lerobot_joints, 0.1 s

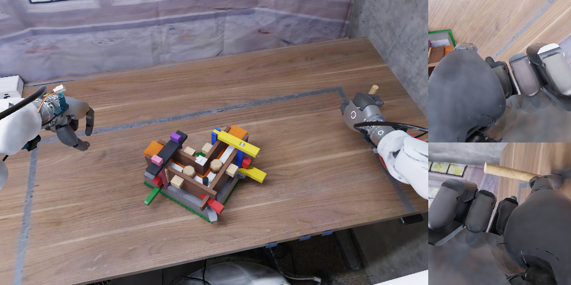R joints -74 -47 9 -109 -114 14 13, 573 -474 119, 54 -69 -47, -83 -51 -21, 34, tips -33 -136 248, -31 -179 250, -8 -135 151, 11 -139 143, 32 -146 135. L joints 29 73 24 -122 21 12 -56, 545 275 247, -4 -1 -100, 100 -7 -4, 23, tips -21 151 239, -20 180 239, 0 141 147, 18 144 139, 35 150 128. Camera 48 86 883, 55 -12 -83, -21 -98 0
{"right_j1.pos": -74.3, "right_j2.pos": -46.5, "right_j3.pos": 8.6, "right_j4.pos": -108.6, "right_j5.pos": -114.1, "right_j6.pos": 14.3, "right_j7.pos": 12.7, "right_grip.pos": 35, "right_thumb_x.pos": -32.8, "right_thumb_y.pos": -135.9, "right_thumb_z.pos": 248.0, "right_index_x.pos": -31.0, "right_index_y.pos": -179.5, "right_index_z.pos": 250.2, "right_middle_x.pos": -8.2, "right_middle_y.pos": -134.8, "right_middle_z.pos": 151.4, "right_ring_x.pos": 11.0, "right_ring_y.pos": -138.5, "right_ring_z.pos": 142.9, "right_little_x.pos": 32.3, "right_little_y.pos": -146.0, "right_little_z.pos": 135.2, "left_j1.pos": 29.2, "left_j2.pos": 73.4, "left_j3.pos": 23.7, "left_j4.pos": -121.8, "left_j5.pos": 20.9, "left_j6.pos": 11.9, "left_j7.pos": -55.5, "left_grip.pos": 24, "left_thumb_x.pos": -20.9, "left_thumb_y.pos": 150.7, "left_thumb_z.pos": 239.0, "left_index_x.pos": -19.8, "left_index_y.pos": 179.9, "left_index_z.pos": 238.8, "left_middle_x.pos": 0.2, "left_middle_y.pos": 141.2, "left_middle_z.pos": 146.5, "left_ring_x.pos": 17.9, "left_ring_y.pos": 144.5, "left_ring_z.pos": 138.6, "left_little_x.pos": 35.4, "left_little_y.pos": 150.0, "left_little_z.pos": 128.3}

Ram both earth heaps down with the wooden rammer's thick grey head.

{"right_j1.pos": -72.9, "right_j2.pos": -44.3, "right_j3.pos": 10.0, "right_j4.pos": -111.5, "right_j5.pos": -109.6, "right_j6.pos": 16.4, "right_j7.pos": 18.5, "right_grip.pos": 38, "right_thumb_x.pos": -32.6, "right_thumb_y.pos": -136.5, "right_thumb_z.pos": 247.9, "right_index_x.pos": -30.8, "right_index_y.pos": -178.8, "right_index_z.pos": 250.0, "right_middle_x.pos": -8.3, "right_middle_y.pos": -134.9, "right_middle_z.pos": 151.3, "right_ring_x.pos": 11.0, "right_ring_y.pos": -138.5, "right_ring_z.pos": 142.9, "right_little_x.pos": 32.3, "right_little_y.pos": -146.0, "right_little_z.pos": 135.2, "left_j1.pos": 34.4, "left_j2.pos": 76.2, "left_j3.pos": 16.5, "left_j4.pos": -117.7, "left_j5.pos": 16.1, "left_j6.pos": 8.0, "left_j7.pos": -55.4, "left_grip.pos": 26, "left_thumb_x.pos": -20.8, "left_thumb_y.pos": 151.0, "left_thumb_z.pos": 238.8, "left_index_x.pos": -19.6, "left_index_y.pos": 179.1, "left_index_z.pos": 238.5, "left_middle_x.pos": 0.2, "left_middle_y.pos": 141.2, "left_middle_z.pos": 146.5, "left_ring_x.pos": 17.9, "left_ring_y.pos": 144.5, "left_ring_z.pos": 138.5, "left_little_x.pos": 35.4, "left_little_y.pos": 150.0, "left_little_z.pos": 128.3}
